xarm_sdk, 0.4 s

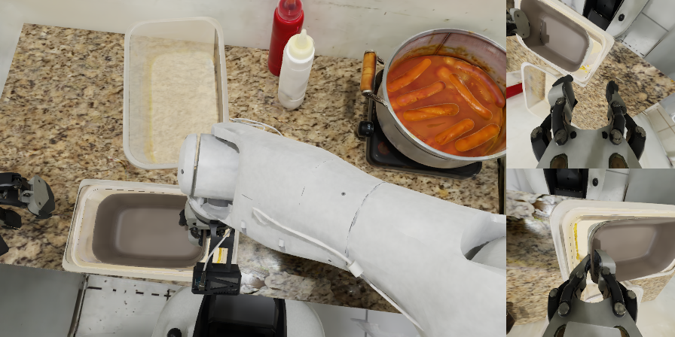R 277 83 111, -28 17 -94, -9 97 21, 5. L 268 339 201, -13 -41 -90, -53 80 -28, 55. Camera 239 -9 771, 24 3 -97, 13 -99 0
right.set_servo_cartesian([277.0, 82.8, 111.1, 167.7, -14.9, -171.8])
right.set_gripper_position(34)
left.set_servo_cartesian([268.2, 338.7, 201.0, -162.6, -18.6, -152.2])
left.set_gripper_position(386)

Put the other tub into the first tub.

right.set_servo_cartesian([279.3, 76.8, 118.3, 166.9, -15.4, -171.3])
right.set_gripper_position(379)
left.set_servo_cartesian([286.3, 308.9, 215.3, -162.7, -22.3, -134.8])
left.set_gripper_position(396)
